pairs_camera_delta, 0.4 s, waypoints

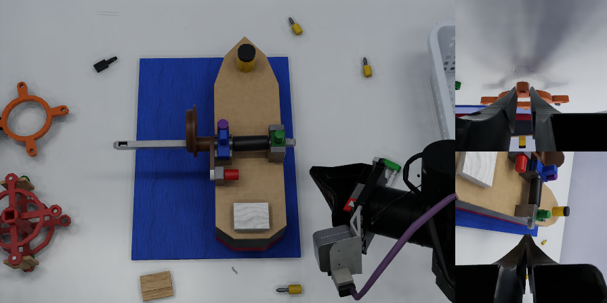R 116 32 753, -85 -18 50, -16 -81 -57, 0. L -371 -41 907, 25 27 93, -24 -91 33, 14. Camera 860, 1 -37 -93

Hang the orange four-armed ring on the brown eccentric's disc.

R: position x=+0 y=+0 z=+0 rotation rx=-0.1 ry=+0.0 rz=+0.0 | L: position x=+6 y=-13 z=-51 rotation rx=+13.9 ry=-6.8 rz=+19.7 grip=-14
